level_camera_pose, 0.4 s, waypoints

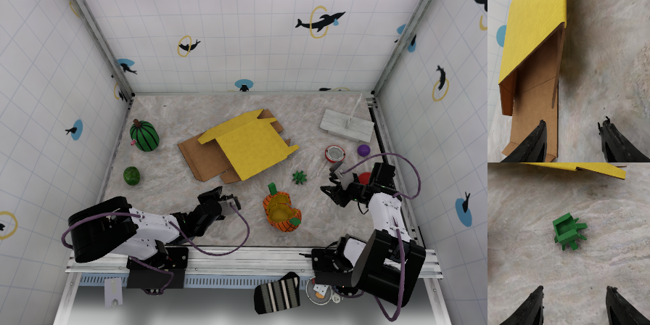R 265 850 398, -56 62 54, 71 2 70, 46. L -109 888 386, 32 47 82, 31 76 -56, 39. Camera 946, -3 87 50, 100 3 0
R566712349444562554571502570046 L473722347532547582531576444039

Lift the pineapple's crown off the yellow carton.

R566712350444562555571502570046 L477719347534544583527580446038
